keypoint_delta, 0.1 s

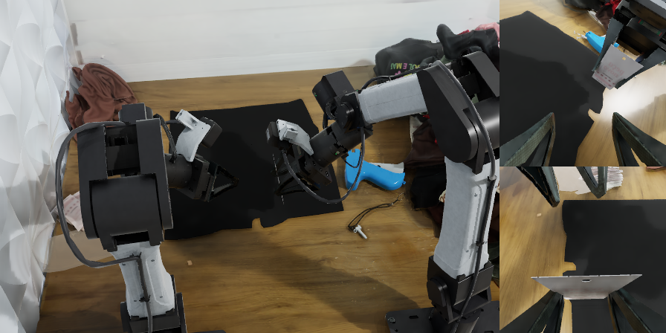R 53 783 752, -74 67 -9, -11 2 99, 48. L -55 756 737, 73 54 42, 63 -30 -72, 61. Camera 869, 0 70 71, 100 0 0

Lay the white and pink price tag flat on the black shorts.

R487491513550542506552545495 L489491523463534547439522511
